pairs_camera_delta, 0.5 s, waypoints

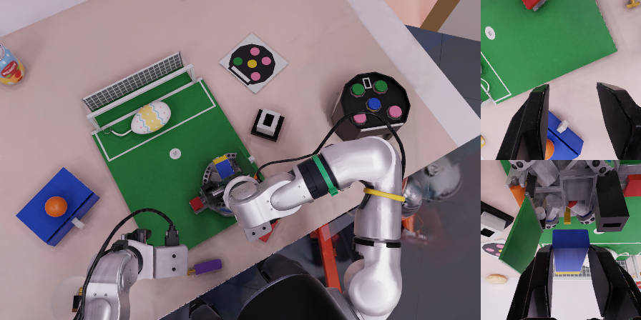R -17 42 817, -20 -17 96, -89 44 -11, 27. L -168 151 757, 6 -5 100, -1 100 5, 37. Camera 915, 0 -32 -95

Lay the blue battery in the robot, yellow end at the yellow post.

R: position x=-3 y=+9 z=+12 rotation rx=+5.0 ry=+1.9 rz=-5.4 grip=-27 | L: position x=-9 y=+7 z=-8 rotation rx=+0.0 ry=+4.2 rz=-5.6 grip=+2
